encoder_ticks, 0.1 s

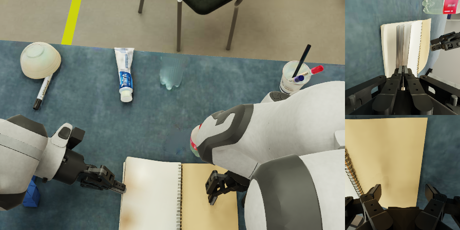R joints 12 8 -7 -160 27 142 -68, 264 -189 30, -39 23 -89, 1 -97 -25, 75. L joints 12 20 -11 -154 -71 122 28, 284 76 46, -20 -84 -51, 1 -52 85, 1. Camera 48 -63 1008, 41 2 -91, 4 -100 0
2184,2136,1973,233,2351,3660,1277,75,2180,2271,1920,300,1244,3439,2370,1

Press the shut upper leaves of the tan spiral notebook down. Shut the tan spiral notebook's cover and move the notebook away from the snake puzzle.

2185,2153,1978,242,2369,3677,1257,75,2170,2289,1913,312,1226,3455,2374,0
